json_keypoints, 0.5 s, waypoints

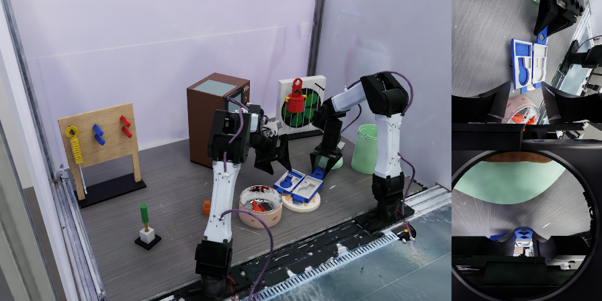R 265 -257 30, -13 24 -96, -88 -48 0, 38. L 285 -91 91, -10 -71 -70, -74 -42 53, 69. Camera -624 606 853, 75 -40 -52, -47 -88 0
{"right": {"points": [280.6, -285.4, 145.1, 290.3, -242.9, 29.6, 239.3, -270.7, 29.7]}, "left": {"points": [297.0, -6.5, 174.9, 251.7, -109.8, 114.3, 317.7, -72.4, 67.1]}}

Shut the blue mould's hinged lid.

{"right": {"points": [280.5, -285.4, 145.2, 273.5, -252.0, 29.7, 256.0, -261.6, 29.7]}, "left": {"points": [291.8, -9.7, 122.2, 244.2, -114.6, 65.8, 307.8, -76.9, 14.2]}}
